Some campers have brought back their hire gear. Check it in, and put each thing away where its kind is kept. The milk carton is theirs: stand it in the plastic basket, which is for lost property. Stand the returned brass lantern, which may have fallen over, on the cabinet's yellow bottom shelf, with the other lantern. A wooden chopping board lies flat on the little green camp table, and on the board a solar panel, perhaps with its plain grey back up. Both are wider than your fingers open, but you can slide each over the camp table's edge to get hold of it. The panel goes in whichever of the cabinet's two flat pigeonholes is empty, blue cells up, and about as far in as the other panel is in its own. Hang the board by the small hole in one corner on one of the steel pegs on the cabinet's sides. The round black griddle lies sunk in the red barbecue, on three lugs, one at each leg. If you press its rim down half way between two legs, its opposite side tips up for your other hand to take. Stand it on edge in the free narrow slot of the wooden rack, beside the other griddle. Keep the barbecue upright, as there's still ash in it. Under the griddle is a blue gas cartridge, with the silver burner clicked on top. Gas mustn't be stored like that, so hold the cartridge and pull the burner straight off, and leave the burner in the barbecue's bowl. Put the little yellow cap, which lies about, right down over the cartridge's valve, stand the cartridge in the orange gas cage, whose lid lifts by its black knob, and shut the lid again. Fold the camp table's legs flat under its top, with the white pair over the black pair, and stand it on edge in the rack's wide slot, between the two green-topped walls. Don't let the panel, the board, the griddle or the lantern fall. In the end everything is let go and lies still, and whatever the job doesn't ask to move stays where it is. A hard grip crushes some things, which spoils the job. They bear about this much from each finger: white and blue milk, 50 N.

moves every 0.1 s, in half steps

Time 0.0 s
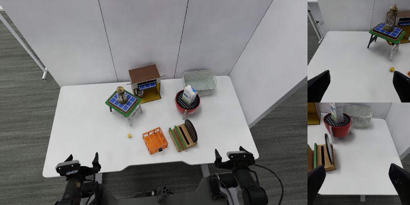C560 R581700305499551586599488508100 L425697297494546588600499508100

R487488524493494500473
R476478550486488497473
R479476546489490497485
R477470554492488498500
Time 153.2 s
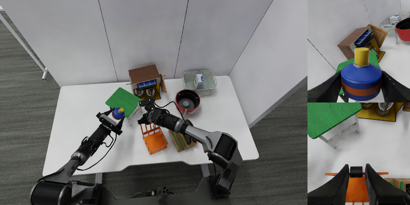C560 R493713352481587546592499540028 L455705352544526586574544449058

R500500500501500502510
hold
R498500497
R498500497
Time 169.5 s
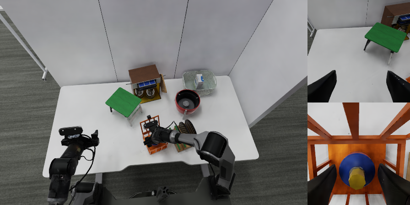C560 R500748334490596526592499540064 L426689321501562578600500500079

R501408497
R501402497501502502472
R501400497501500502472
R500388507508500505485
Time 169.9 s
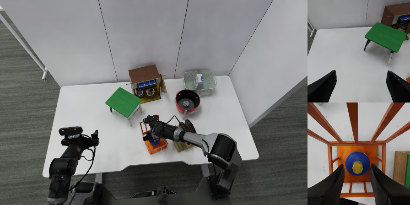C560 R500735335489596528592499539038 L426689321501562578600500500079

R496378516513500506500
R492372526520500509500
R489372535522498510500
R482384551527498509500
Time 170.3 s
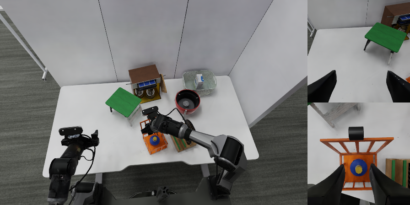C560 R497716340484592537592500539038 L426689321501562578600500500079

R477394563527500509500
R486430546519500505500
R497468523510500501500
R505496509
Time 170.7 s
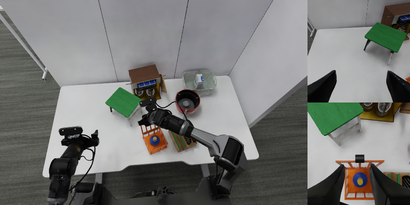C560 R494704346479586546592501540038 L426689321501562578600500500079

R505502504
R507502503
R507500503
R505500504
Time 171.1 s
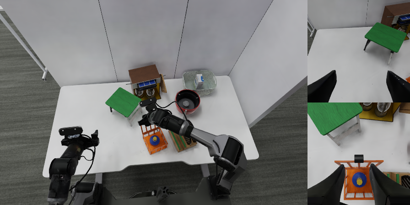C560 R494705346480587546592500540038 L426689321501562578600500500079

hold
hold
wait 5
R499512505
R496524512
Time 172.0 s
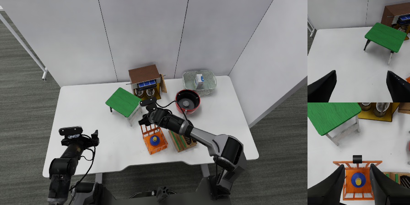C560 R495705347481587546592499539038 L426689321501562578600500500079

R492532517
R490538518
R489540516
R489540516
